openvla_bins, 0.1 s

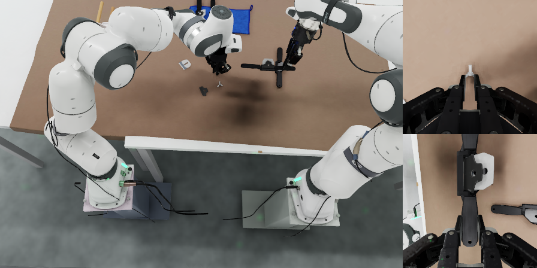R 329 -264 1142, -24 69 68, 10 -68 73, 24. L 65 -273 1291, -1 37 93, 73 64 -25, 16. Camera 1114, 1 -37 -93

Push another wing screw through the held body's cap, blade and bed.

128 128 128 128 127 128 0 128 129 128 128 128 128 47
